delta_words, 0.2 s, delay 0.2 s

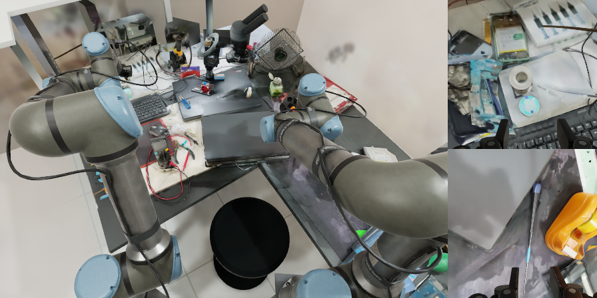R 319 846 641, 17 97 15, 73 -23 65, 33. L -429 800 905, -10 86 49, 98 0 20, 52. Camera 965, 1 83 56, 100 -2 0

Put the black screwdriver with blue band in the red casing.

R right 2 down 27 away 8 tipnear 1 cw 4 tipleft 1 close 18 L open 1
